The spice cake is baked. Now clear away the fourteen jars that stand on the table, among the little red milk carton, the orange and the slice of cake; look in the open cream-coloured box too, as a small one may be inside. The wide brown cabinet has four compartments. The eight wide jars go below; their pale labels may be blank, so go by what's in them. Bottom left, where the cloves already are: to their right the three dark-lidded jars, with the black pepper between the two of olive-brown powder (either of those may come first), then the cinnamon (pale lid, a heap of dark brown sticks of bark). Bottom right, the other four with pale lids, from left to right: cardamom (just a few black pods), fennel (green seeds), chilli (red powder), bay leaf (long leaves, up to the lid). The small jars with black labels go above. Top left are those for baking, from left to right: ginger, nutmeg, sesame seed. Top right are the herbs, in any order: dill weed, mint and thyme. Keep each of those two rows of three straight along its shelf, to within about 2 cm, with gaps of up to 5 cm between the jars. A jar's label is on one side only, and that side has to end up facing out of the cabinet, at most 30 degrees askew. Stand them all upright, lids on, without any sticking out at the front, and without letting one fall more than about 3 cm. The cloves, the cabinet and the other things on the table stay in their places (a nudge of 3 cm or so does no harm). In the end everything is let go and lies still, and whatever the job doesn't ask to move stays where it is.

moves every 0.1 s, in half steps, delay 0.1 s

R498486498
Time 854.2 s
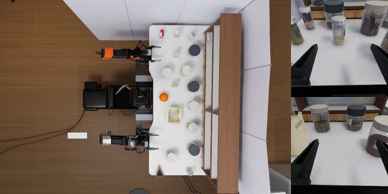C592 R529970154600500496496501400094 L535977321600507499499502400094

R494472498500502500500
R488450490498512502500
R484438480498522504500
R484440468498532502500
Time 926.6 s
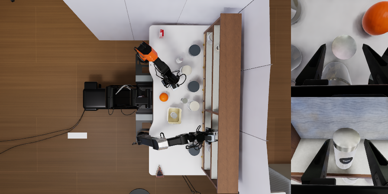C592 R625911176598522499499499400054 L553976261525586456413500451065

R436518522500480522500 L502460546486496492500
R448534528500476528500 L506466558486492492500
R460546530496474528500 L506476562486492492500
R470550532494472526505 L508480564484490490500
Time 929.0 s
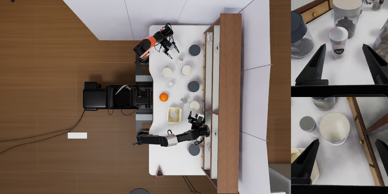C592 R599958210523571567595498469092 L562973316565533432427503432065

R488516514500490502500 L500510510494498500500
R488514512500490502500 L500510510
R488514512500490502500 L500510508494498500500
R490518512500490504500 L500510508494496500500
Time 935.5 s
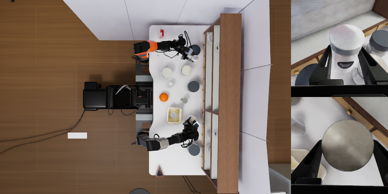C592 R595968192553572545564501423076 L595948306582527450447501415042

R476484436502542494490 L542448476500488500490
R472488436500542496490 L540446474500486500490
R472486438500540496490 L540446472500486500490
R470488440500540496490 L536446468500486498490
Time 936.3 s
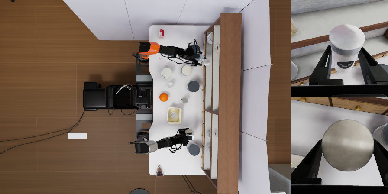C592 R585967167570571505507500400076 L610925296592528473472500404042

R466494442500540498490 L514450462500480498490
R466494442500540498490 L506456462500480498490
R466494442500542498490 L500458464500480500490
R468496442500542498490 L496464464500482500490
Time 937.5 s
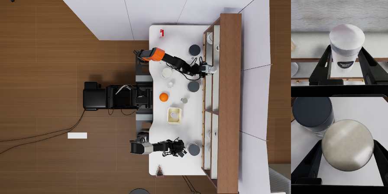C592 R571967134552571452431501427076 L617911284596526499499500400042

R512508438500542502490 L536512502
R522510438498542502490 L532510502
R528512438500542504490 L528510504
R534516444500540504490 L524508504
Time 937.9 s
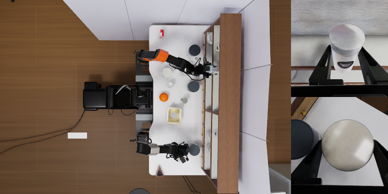C592 R574967121534570438412502453076 L624914284596527499499499400042

R538518446500538504490 L524508504
R526518466500522504490 L516506502
R522518470500516504490 L514506502
R520514470500520502490 L514504502
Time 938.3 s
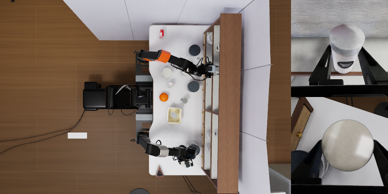C592 R579969115523571433405501468076 L627914284596527499499499400042

R518508476498516502490 L512504504
R516512480498512504490 L512506504
R514510478498514502490 L514508504
R512508480500512500490 L510506504
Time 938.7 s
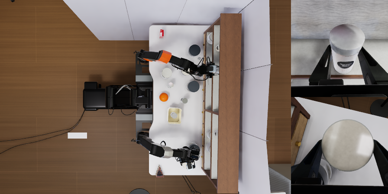C592 R582970111516571431403500478076 L629915284596527499499499400042

R508514486500508500490 L508506502
R504516490500506500490 L508506502
R502514492 L508506502
R500512494 L508508504
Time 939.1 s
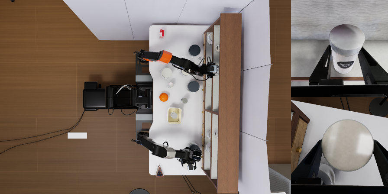C592 R584972109513571431402501482076 L630915284596527499499499400042

R500514496 L508508504
R498512496 L508508504
R498508496 L506508502
R498506496 L504508502
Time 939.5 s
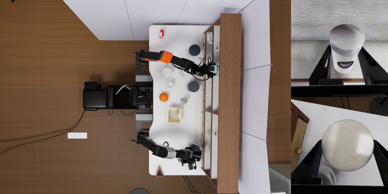C592 R585974109513571431402501482076 L631916284596526499499499400042

R498504496 L504508502
R498502496 L502504502
R498500496
R498500496
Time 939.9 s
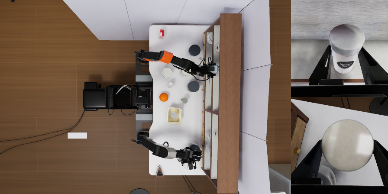C592 R584975109513571431402501482076 L631917284596527499499499400042

hold
hold
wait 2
R500500500500502500518 L500500502502500502514
R500500500500502500518 L500500502502500500514
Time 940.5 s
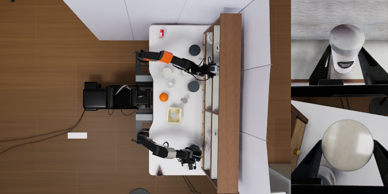C592 R584975108513571430401501483078 L631917284596527499499500400043

R498488506500500502513 L494500500500500500509
R498476512 L486504500
R500462518500496500500 L468496498
R500454520502494500500 L454490498
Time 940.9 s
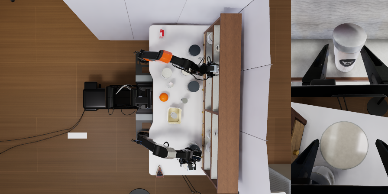C592 R583972109510571430401499484093 L629916285596527500500500400054

R500462518506484500500 L448500498500508506500
R500470512508474500500 L450514500500516512500
R494478508510468500500 L454530506502522518500
R490482504510466500500 L458540512504524522500
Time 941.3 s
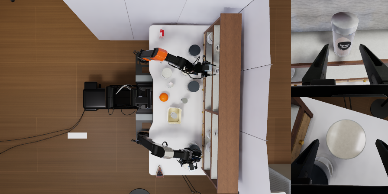C592 R584967112518574435405497470093 L620916284595530492492499400054

R486484498510466498500 L462544516506524524500
R486486498508464498500 L464544516506526522500
R486488496506466498500 L466544514506526520510
R486488498504466498500 L466544516506526520510
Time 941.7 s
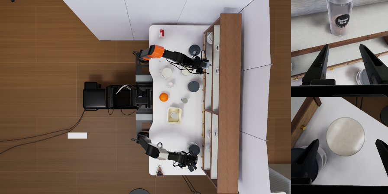C592 R583966112534579449418498442093 L612925286585545473470501405058

R486490496502464496500 L466544514508528520513
R486492496502464496500 L468544516508526518508
R484492496500466496500 L468544514506528516511
R486492496500464494500 L466544514508528516508
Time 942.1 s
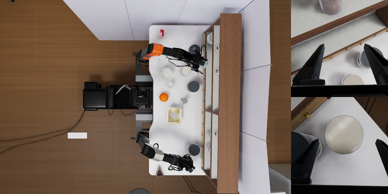C592 R581966111547579461437499422093 L605933288572556459450502414074

R486494498498464492500 L468544516508528516512
R484496496498466490500 L468544514508530514509
R484498498498466488500 L468544514506530512510
R482498494498468488500 L468550512506530512507
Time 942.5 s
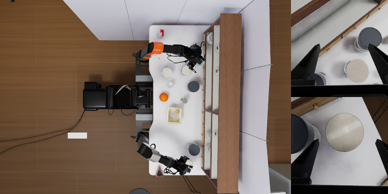C592 R580966111561576475462500408093 L598940291558563448431503428088

R482500496496470486500 L470550514506530512505
R482502496496470482500 L468550514506530512500
R482504496498470480500 L470548514506530510500
R480506492498470480500 L468546510504530510500
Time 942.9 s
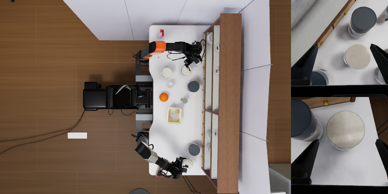C592 R578967111572569488483500401093 L593948293544568441418504444092

R482510490498472478500 L470544510502528508500
R484516488500474478500 L472542510502526508500
R486522488502474478500 L476536510500522508500
R488528486506476476500 L478532508500520506500
